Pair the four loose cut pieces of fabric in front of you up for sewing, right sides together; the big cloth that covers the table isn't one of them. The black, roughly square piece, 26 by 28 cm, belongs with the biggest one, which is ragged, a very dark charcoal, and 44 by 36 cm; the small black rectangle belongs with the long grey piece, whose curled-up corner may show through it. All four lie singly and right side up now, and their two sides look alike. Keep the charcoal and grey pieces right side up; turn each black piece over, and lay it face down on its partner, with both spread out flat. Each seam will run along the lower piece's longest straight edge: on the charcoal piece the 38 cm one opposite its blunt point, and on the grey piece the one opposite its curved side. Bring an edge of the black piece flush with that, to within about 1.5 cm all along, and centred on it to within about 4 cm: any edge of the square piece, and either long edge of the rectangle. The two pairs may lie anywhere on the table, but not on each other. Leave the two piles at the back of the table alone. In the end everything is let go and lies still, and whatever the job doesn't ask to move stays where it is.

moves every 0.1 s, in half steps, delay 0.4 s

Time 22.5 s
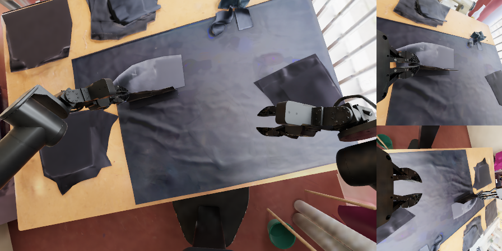C581 R541659270450586510510495599035e620613199 L418679305533588534527526407009e377587209

L481536546508500504492
L481536546508500504492
L482534550511500505492
L482534543508500504492
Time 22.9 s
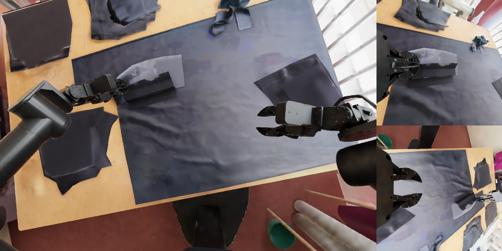C581 R541659270450586510510495599035e620613199 L414687315531586541527533410009e381591215

L488520524
L491516521504498502492
L493514525506500501492
L494516522506500501492
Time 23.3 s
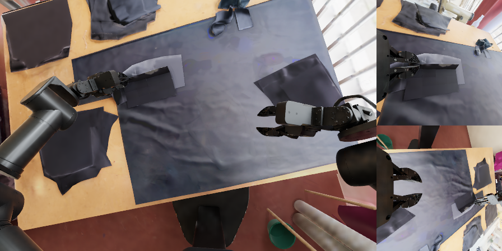C581 R541659270450586510510495599035e620613199 L411693324529584546526539412009e386595221

L490514517
L495512514
L497508512501500502492
L497506510
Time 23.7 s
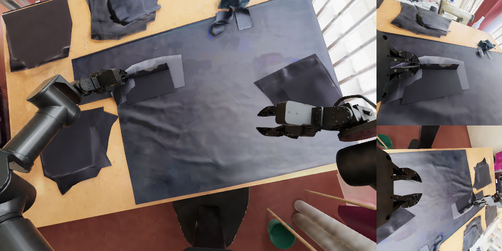C581 R541659270450586510510495599035e620613199 L410696328528583548526542413009e389598224

L496506508503500500492
L499506508
L497506507
L499504508503502500492
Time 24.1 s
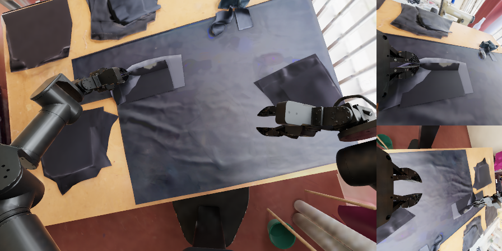C581 R541659270450586510510495599035e620613199 L409698331527582550526543414009e392601226

L498502504
hold
hold
hold
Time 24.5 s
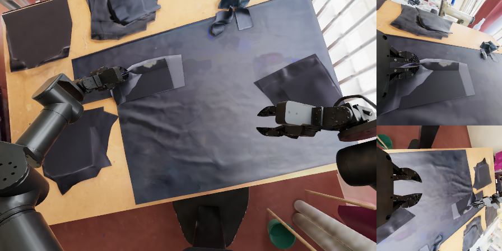C581 R541659270450586510510495599035e620613199 L408699333528581551525545414009e394603227

L503500498
L506500495500504500492
L508500494
L502500496
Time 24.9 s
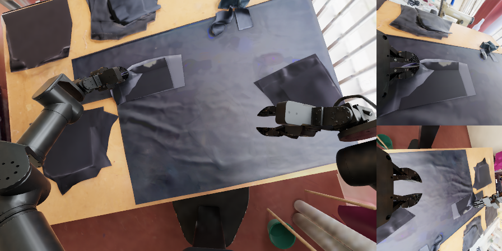C581 R541659270450586510510495599035e620613199 L408700333528581551525545414009e394603227

hold
hold
hold
hold
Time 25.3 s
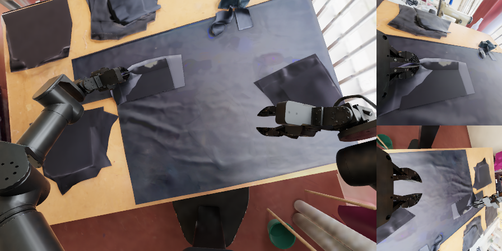C581 R541659270450586510510495599035e620613199 L409700332529581551524545414009e394603227

L500490500498502501528
L500480500498502501528
L508452497500500500523
L516430491500500500510
L535408487
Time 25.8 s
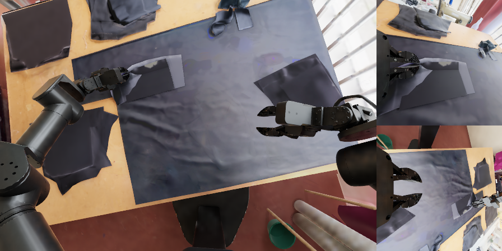C581 R541659270450586510510495599035e620613199 L409699332528582550523545414012e393601226

L549400479
L537436486
L518476497
hold
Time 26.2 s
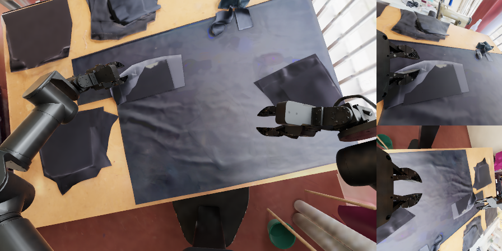C581 R541659270450586510510495599035e620613199 L411687330527582550524545414036e388595223

hold
hold
hold
hold
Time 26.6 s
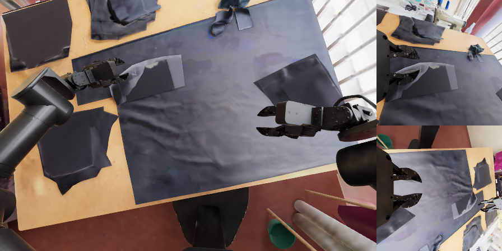C581 R541659270450586510510495599035e620613199 L416679329528582550523545414036e384590220

hold
hold
hold
hold
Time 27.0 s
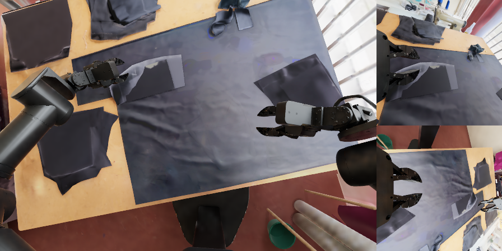C581 R541659269450586509510495599035e620613199 L416679328528582550523545414036e384590220

R498502501e500500503
R499508506500496500500e498500504
R499516513500494500500e497498507
R502524520500492500500e498496511
R504532522498490501500e497494512
R508540524498490501500e496494515
R513548525499488498500e496492515
R520554525499486498500e496490518
R529560526499484498500e496490518
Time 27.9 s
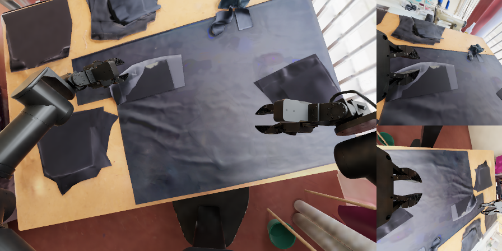C581 R541664272449586506503495600035e620612201 L416679328528582550523545414036e384590220

R539564523499484498500e496488518
R549566519499486496500e496486518
R557566513501486494500e496486518
R569564509501484494500e496484518
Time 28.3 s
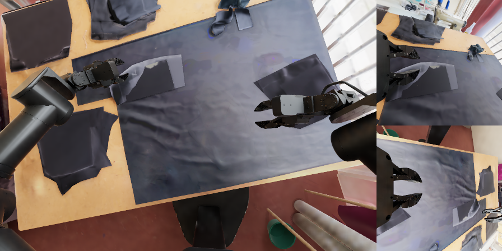C581 R544674277449586500492496600035e619610204 L416679328528582550523545414036e384590220

R582562504500484493500e497484517
R592556500499486491500e497484517
R595548495500486490500e498482514
R597538491500486490500e499482513
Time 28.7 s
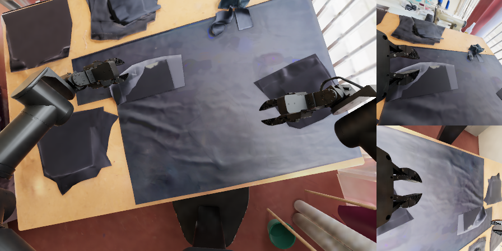C581 R554687279451587494479495598035e619608207 L416679328528582550523545414036e384590220

R598530488500486490500e498484511
R598522486500488490500e500484510
R591514483501488492500e500484507
R584508483501490492500e500486507
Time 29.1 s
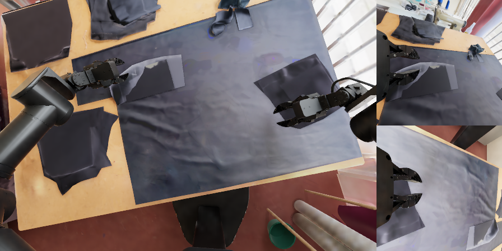C581 R570696278455589489469497595035e618605210 L416679328528582550523545414036e384590220

R574504486501492492500e501488504
R562500487500494493500e501490504
R547498490499496496500e500492503
R526498496e501494502
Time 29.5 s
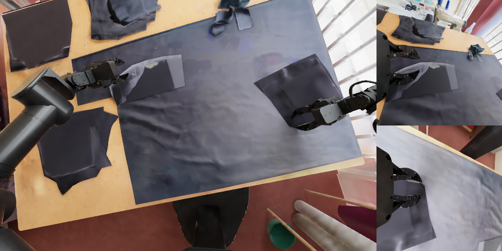C581 R588700274462591485460498592035e618602212 L416679328528582550523545414036e384590220

R508498501e501496502
hold
R498498504
hold
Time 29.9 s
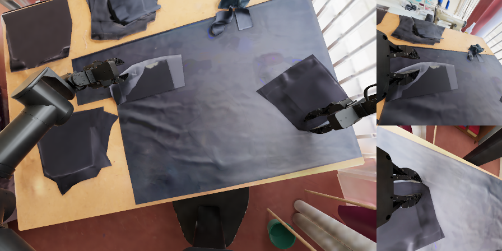C581 R599700271466592483456500590035e618601212 L416679328528582550523545414036e384590220

hold
hold
hold
hold
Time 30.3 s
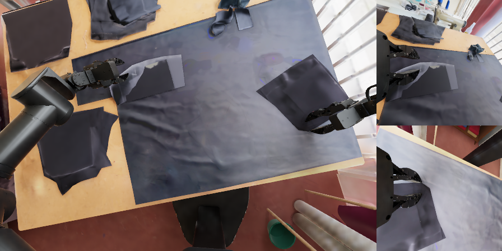C581 R600700271466592483456500590035e618600212 L416679328528582550523545414036e384590220

hold
hold
hold
hold
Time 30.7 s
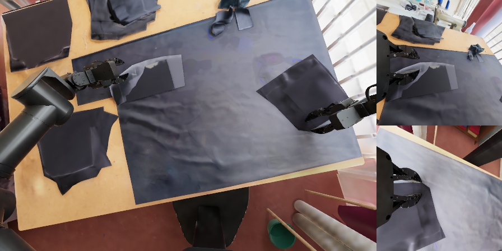C581 R600700271466592483456500590035e618600213 L416679328528582550523545414036e384590220

R506502498502496496500
R511502495504494492500
R513502493504494492500
R513500493504494492500
R511500495504494492500
R509500496504494495500
R508500497502496496500
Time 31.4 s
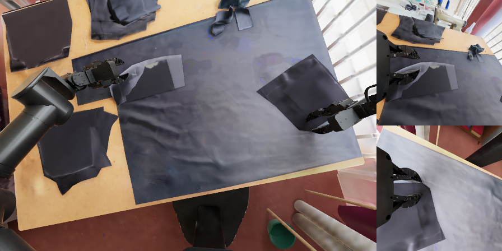C581 R601701271470594485453499588035e619599212 L416679328528582550523545414036e384590220

R508502494502496496500
R511502495502496496500
R511502495503496493500
R509500496503494493500
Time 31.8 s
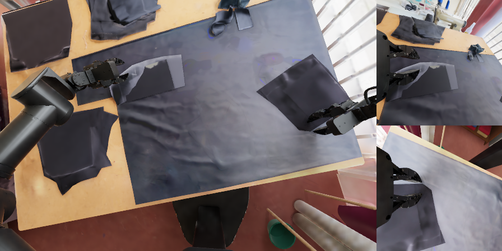C581 R603701270474596486450499587035e620598210 L416679328528582550523545414036e384590220

R508500494502494496500
R511500495504496495500
R511502495504496495500
R508500494502494496500
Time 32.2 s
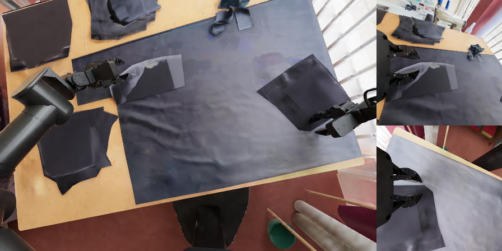C581 R604701270479597487447500585035e621597209 L416679328528582550523545414036e384590220

R509500496502496496500
R506500498
R503500498
hold
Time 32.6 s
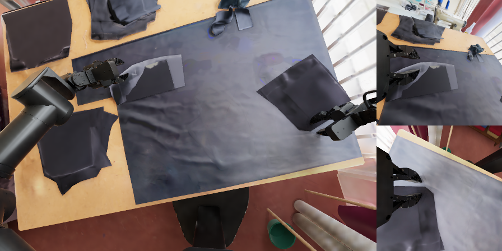C581 R606701269482598488444500583035e622596208 L416679328528582550523545414036e384590220

R503500498
hold
hold
hold
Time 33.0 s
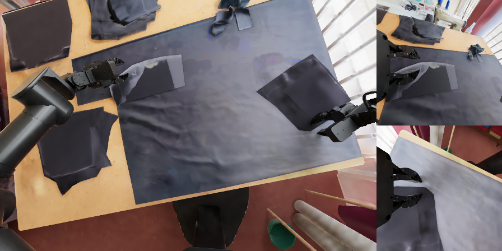C581 R606701269483598489444499583035e623596207 L416679328528582550523545414036e384590220

R500504500
R500506500
R500508500
R497510500
R497512500
R497510500
R499510498
